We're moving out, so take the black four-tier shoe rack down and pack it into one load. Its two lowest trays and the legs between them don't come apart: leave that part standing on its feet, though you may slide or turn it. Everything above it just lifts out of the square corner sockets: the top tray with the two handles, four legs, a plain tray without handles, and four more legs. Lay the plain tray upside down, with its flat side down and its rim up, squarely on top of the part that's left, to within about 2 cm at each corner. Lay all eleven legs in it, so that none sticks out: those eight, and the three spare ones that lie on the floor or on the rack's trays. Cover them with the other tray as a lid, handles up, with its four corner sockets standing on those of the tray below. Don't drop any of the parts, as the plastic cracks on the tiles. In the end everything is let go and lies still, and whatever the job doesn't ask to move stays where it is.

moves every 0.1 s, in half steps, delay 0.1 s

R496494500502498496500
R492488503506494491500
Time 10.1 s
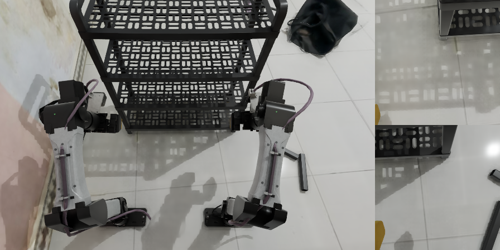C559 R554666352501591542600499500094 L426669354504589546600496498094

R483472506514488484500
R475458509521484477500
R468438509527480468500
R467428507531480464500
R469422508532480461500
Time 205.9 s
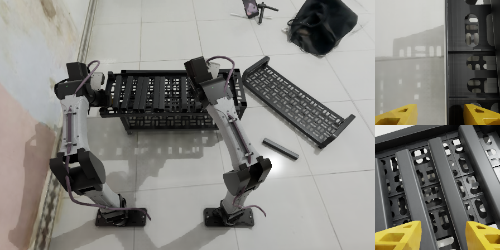C559 R518658385515574565596504473034 L414682390502585553600495503035

R588492463506542506506
R579494468506538506500
R581500467505538504500
R586506467503540505500
R575506469503536505500
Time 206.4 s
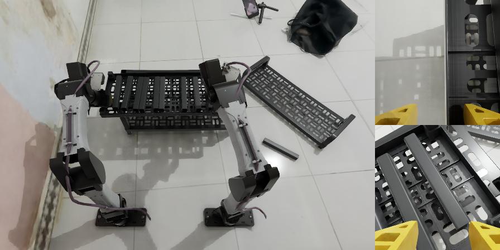C559 R533658382528573562587508451039 L414682390502585553600495503035

R576510471505538504505
R579514468504540502505
R572512471504536502500
R574514472502538503500
R578518470502540503500
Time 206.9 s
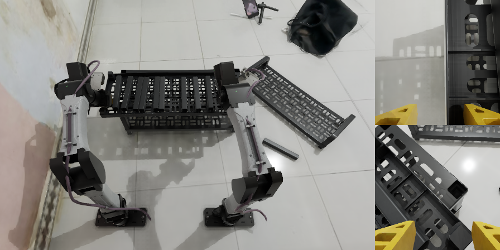C559 R549661380540574554573510432043 L414682390502585553600495503035

R567518472501534502500
R567526472498536501505
R569534475497538502505
R566534477497536502500
R565546480494536502500
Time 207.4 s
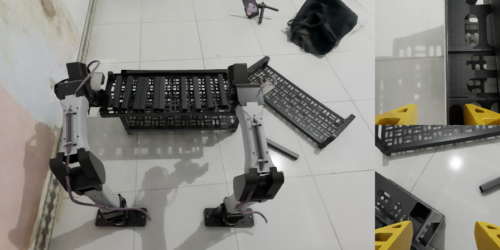C559 R564664378550575544554512417048 L414682390502585553600495503035

R565558480491538501500
R561556480489534502500
R563556479492536503505
R566556477493538504505
R559550477495534503500
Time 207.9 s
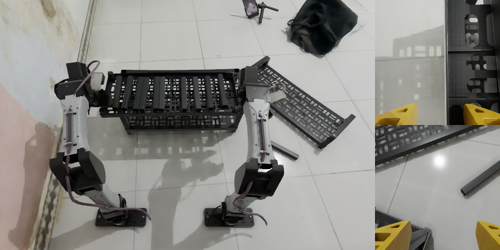C559 R577673375556578528534509407051 L414682390502585553600495503035

R559554477495536503500
R559558477495538503500
R554554480495534503500
R553560478495536503500
R554564477495538503500
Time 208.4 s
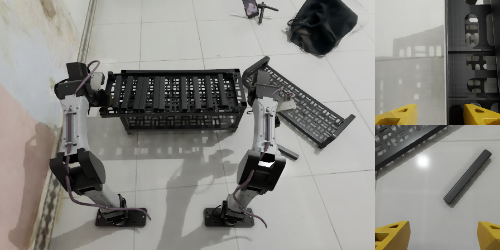C559 R590683372558581512512507401052 L414682390502585553600495503035

R550558478495536503500
R552564477495536503500
R553566478496538505500
R545558481498534504500
R545562485498536504500
